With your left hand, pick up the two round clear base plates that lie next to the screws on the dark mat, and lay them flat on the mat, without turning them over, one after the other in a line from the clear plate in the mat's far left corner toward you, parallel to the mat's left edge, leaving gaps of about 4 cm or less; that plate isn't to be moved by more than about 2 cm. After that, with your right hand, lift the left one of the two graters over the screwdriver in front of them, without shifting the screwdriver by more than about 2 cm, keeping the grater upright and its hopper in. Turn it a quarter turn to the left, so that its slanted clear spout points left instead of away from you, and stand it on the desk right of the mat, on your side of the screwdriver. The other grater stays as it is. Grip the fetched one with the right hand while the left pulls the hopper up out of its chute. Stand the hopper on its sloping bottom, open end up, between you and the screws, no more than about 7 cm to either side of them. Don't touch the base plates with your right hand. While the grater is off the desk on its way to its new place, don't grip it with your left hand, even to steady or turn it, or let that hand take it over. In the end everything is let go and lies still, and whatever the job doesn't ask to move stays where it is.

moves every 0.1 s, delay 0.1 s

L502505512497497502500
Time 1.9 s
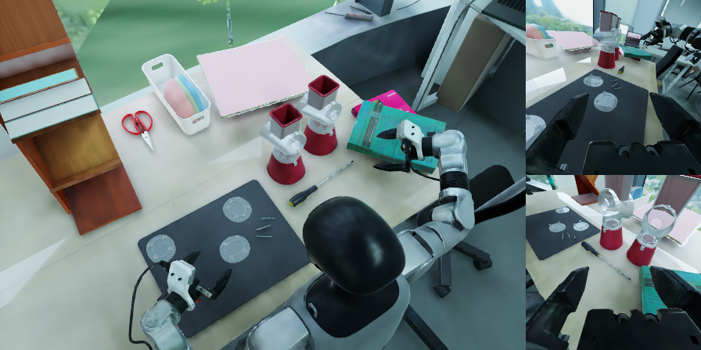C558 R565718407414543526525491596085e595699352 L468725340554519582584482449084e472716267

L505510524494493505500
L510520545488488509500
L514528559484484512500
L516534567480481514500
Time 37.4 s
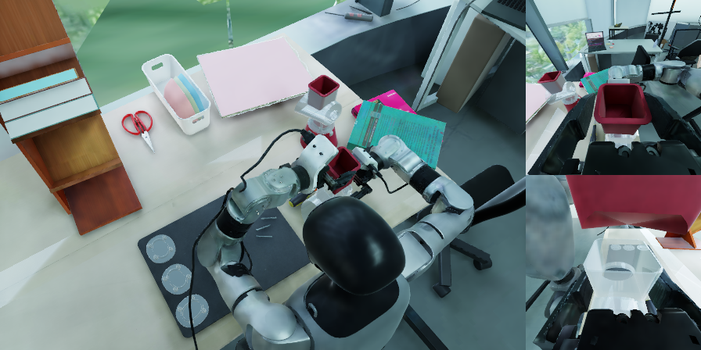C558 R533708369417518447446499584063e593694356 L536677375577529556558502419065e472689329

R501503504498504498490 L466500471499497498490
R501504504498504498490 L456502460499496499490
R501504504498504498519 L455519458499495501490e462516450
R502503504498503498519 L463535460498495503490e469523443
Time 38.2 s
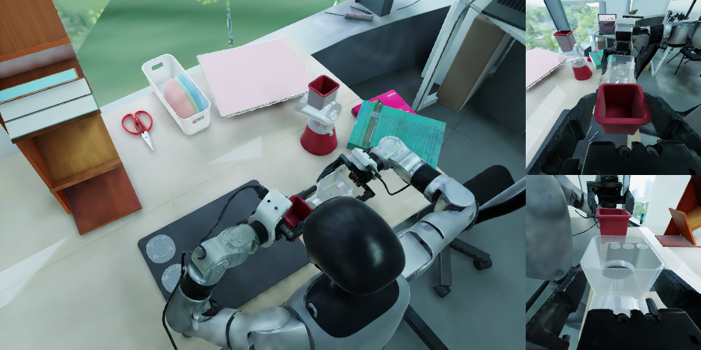C558 R533709370416519449448501585084e594691356 L513703356565538565571499430065e460706301

R529481523499515500500 L490567498498492509490e511527454
R533476528500518502500 L492564497499493509490
R534478530500520502500 L497553498500496506490
R532481531501522503500 L499545499500498505490
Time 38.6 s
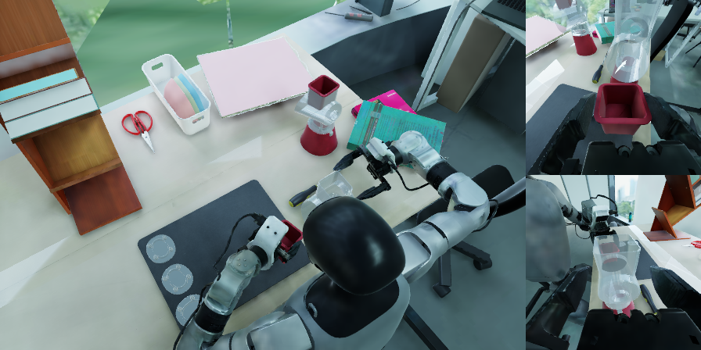C558 R544704377409520464464503593084e597685352 L509727355554547570578503438065e464716287

R524486524501518502500 L501535500
R516488519502514502500 L502531499
R508490512502508502500 L503522499
R504494508501504501500 L503516498
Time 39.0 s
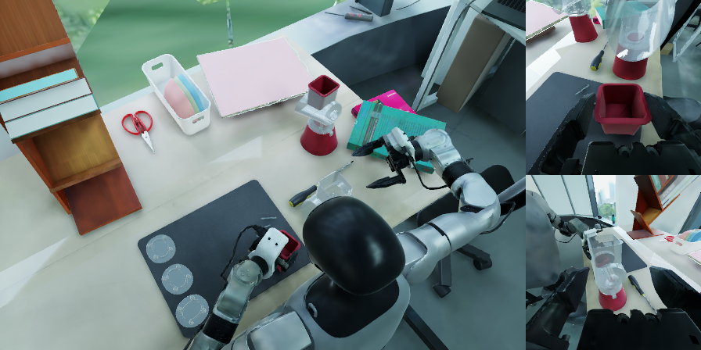C558 R550701382404519479479503598084e599681350 L509738355552548571579506439065e466718282

R503496506 L503508498
R503499504 L503504497
R504501503499503499500 L503503497499501499520
R504501503499503499500 L503503497498501499520
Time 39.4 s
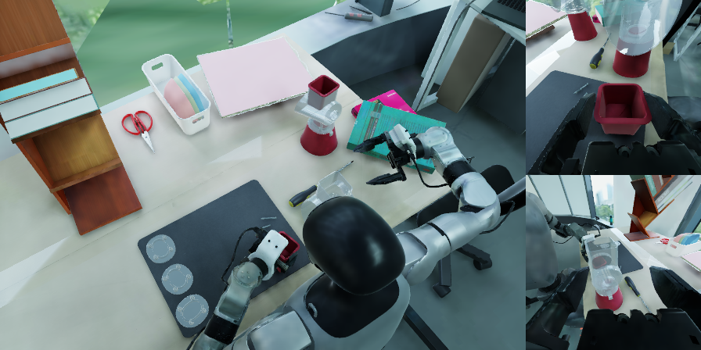C558 R550700383404518480480501598084e599681350 L509739356552547571578507438066e467718281

R503499503 L503503497498500499516
R502498503 L503502497
R502498503 L504502496
R502498503 L504501496
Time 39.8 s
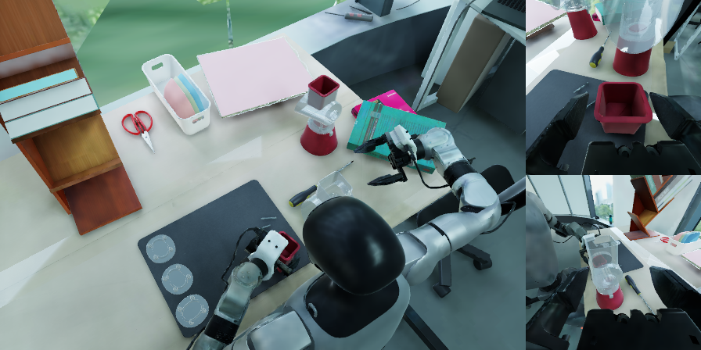C558 R551701383404519480480501598084e599681350 L508740356551548571578507438084e467718281

R502498503 L504501497
R502498503 L504501497
R502499503 L504501497
R502499503 L504501497
R502499502 L504501497
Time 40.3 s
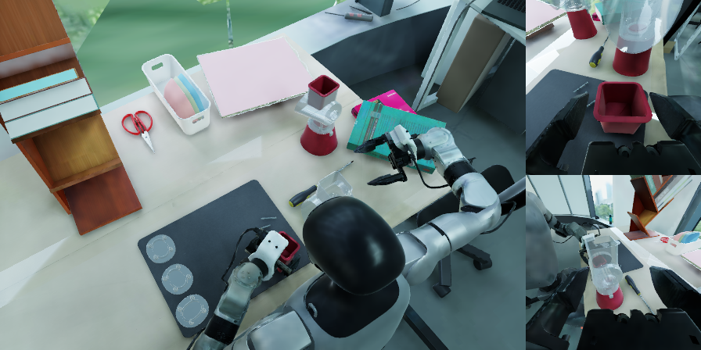C558 R551701383404519480480501598084e599681350 L509740356551548571578507438084e467718281

R502499502 L504501497
R502499502 L504501497
R501499502 L504501497
R501499502 L504501497
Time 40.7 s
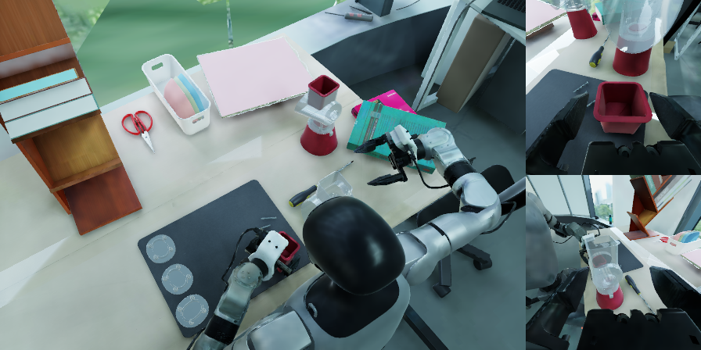C558 R551701383404519481480501598084e599681350 L509740355551548571578507438084e467718281

R501499502 L504501497
R502499502 L503500498
R502499502
R501498502
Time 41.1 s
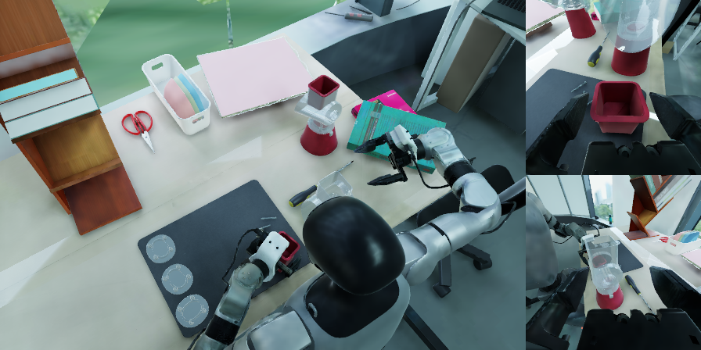C558 R551700383404519481481501598084e599681350 L509740355552548570578506438084e467718280

R501499502
R501499502
R502499502 L496494494
R502499502 L491488489
R502499502 L483478481
R502499502 L480471476
R501499502 L481469477
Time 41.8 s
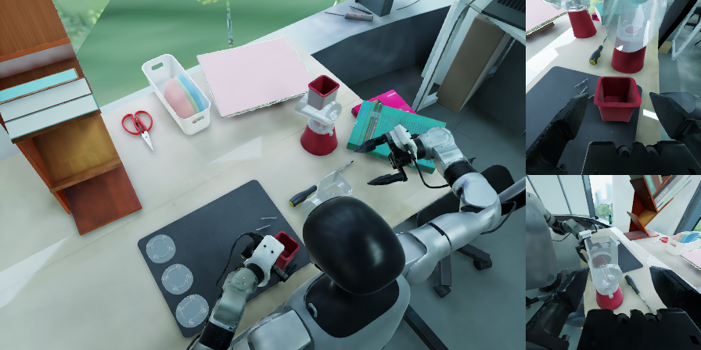C558 R551700383404519481480501598084e599680350 L505736350552550570579505438084e465714276

R501499502 L484469482503501499500
R502499502 L488476488503501499500
R502499502 L490483493e496478487
R502499502 L494489498e496485494
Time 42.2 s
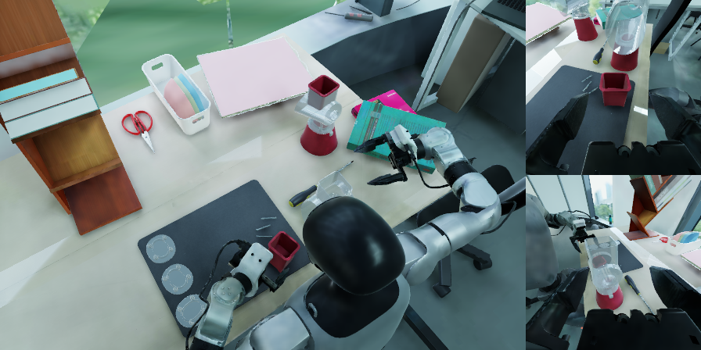C558 R551700383404519481481501598084e599680350 L500728342553549570578505438084e463705267

R501500502 L496495500
R501499502 L497498502
R502499502 L497500501
R502500502 L497500501
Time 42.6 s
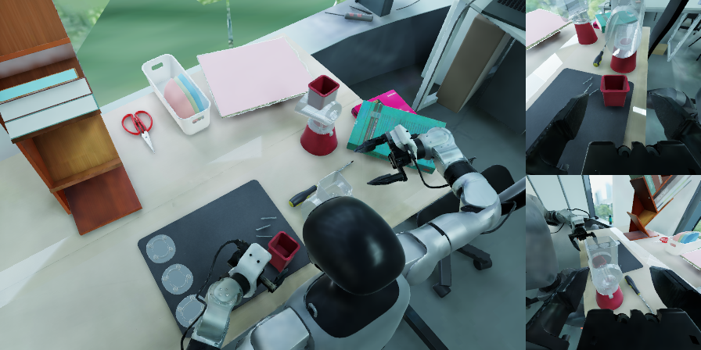C558 R551700383404519481480501598084e599680350 L500726342554548570577505437084e462703266

R502500502 L497500501
R502500502 L497500501
R502500502 L497500501
R502500502 L497500501
R502500502 L497500501
R502500502 L498500500
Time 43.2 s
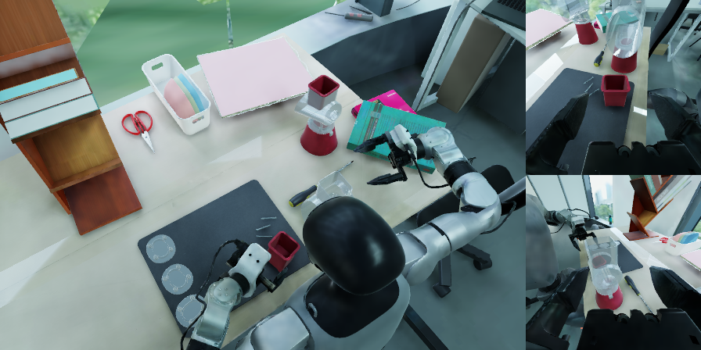C558 R551700383404519481480501598084e599680350 L499726342553547570578505437084e462703266

R502500502
R502500502
R502500502
R502500502
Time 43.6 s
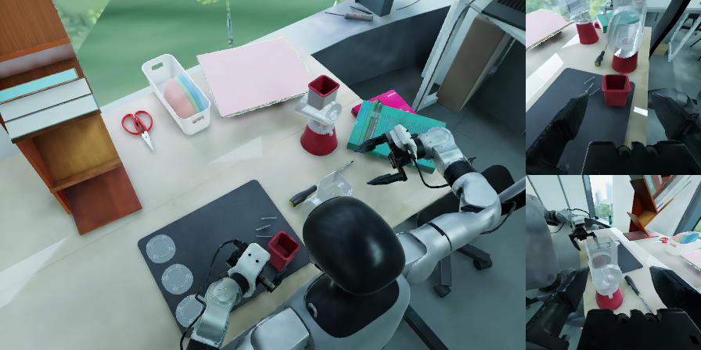C558 R551700383404519481480501598084e599680350 L499726342553547570578505438084e462703266

R502500502
R502500502
hold
hold
hold
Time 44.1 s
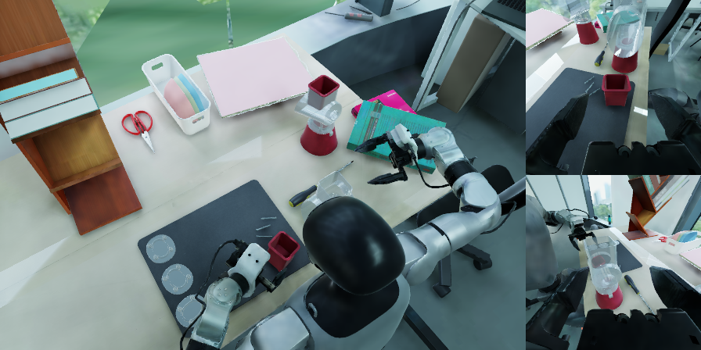C558 R551700384403519482482502598084e599680350 L499726342553548570578505438084e462702266

hold
hold
hold
hold
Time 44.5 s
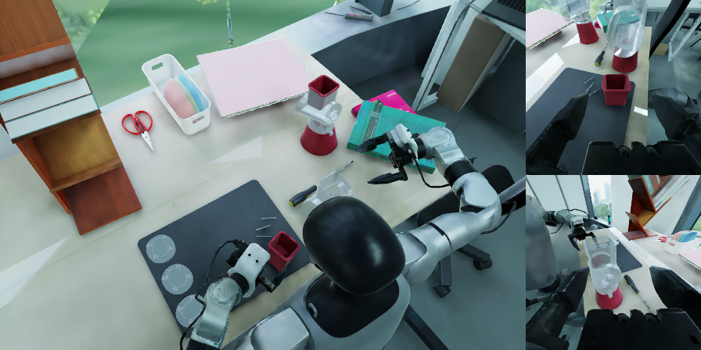C558 R551700384403519482482502598084e599680350 L499726342553548570578505438084e462702266

hold
hold
hold
hold
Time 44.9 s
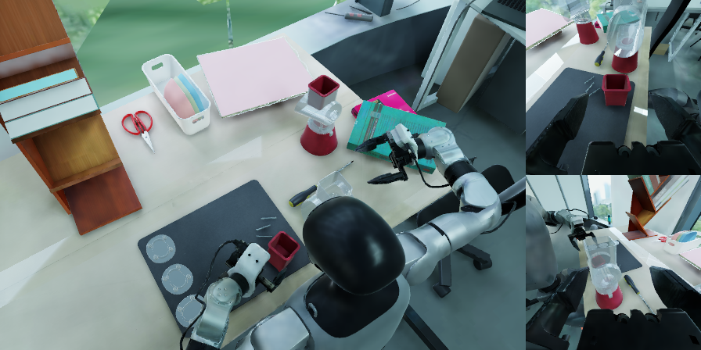C558 R551700384403519482482502598084e599680350 L499726342553548570578505438084e462702266

done
